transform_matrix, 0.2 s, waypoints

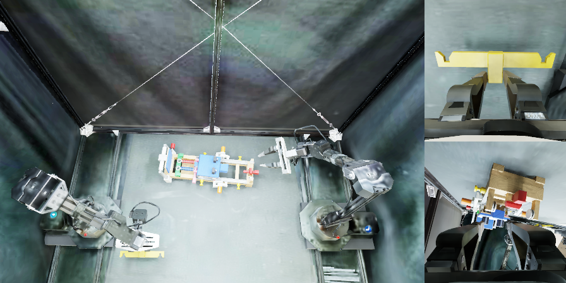R 250 -210 107, -4 85 -53, -97 -15 -17, 31. L -96 262 52, 0 0 -100, -2 100 0, 22. Camera -215 28 1236, 44 -2 -90, 1 -100 3
right matrix: 0.221 -0.975 -0.037 0.250 -0.510 -0.148 0.847 -0.210 -0.831 -0.168 -0.530 0.107; gripper: 0.031
left matrix: -1.000 -0.020 0.003 -0.096 -0.020 1.000 0.002 0.262 -0.003 0.002 -1.000 0.052; gripper: 0.022

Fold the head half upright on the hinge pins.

right matrix: 0.032 -0.999 0.031 0.251 -0.503 0.011 0.864 -0.219 -0.864 -0.043 -0.502 0.102; gripper: 0.032
left matrix: -1.000 -0.020 0.003 -0.096 -0.020 1.000 0.003 0.262 -0.003 0.003 -1.000 0.051; gripper: 0.009
